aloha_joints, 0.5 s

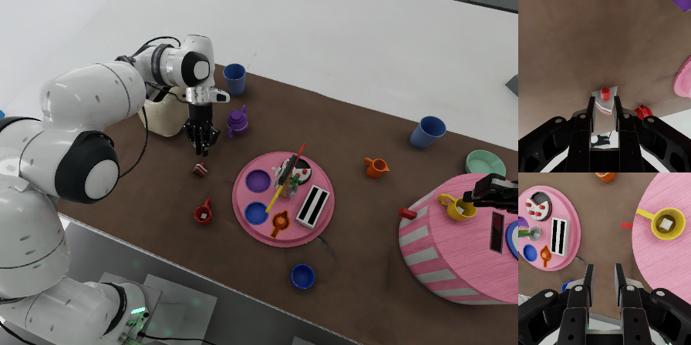R joints -13 -24 10 -119 23 105 -7, 475 -320 350, 18 31 -93, 4 -95 -31, 23. L joints -3 31 -3 -89 -9 84 8, 517 347 50, -60 -16 -78, -6 -97 25, 24. Camera 151 -4 859, 40 16 -90, 36 -93 -1
[-0.049, 0.537, -0.046, -1.559, -0.156, 1.468, 0.148, 0.27, -0.233, -0.422, 0.179, -2.081, 0.404, 1.826, -0.127, 0.27]

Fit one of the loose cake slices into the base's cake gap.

[-0.049, 0.540, -0.046, -1.553, -0.157, 1.465, 0.147, 0.27, -0.248, -0.427, 0.181, -2.086, 0.349, 1.863, -0.159, 0.27]
